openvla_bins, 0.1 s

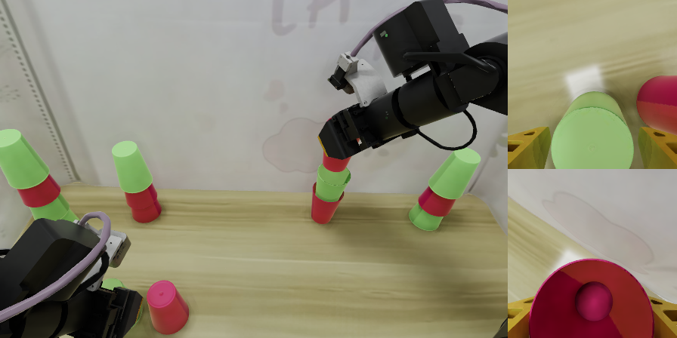R 146 -54 518, -37 18 91, 83 -38 41, 59. L -215 192 470, 10 27 96, 97 19 -16, 58. Camera 544, 2 -71 -71

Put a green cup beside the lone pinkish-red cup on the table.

128 128 127 126 124 136 127 129 124 125 130 129 127 160
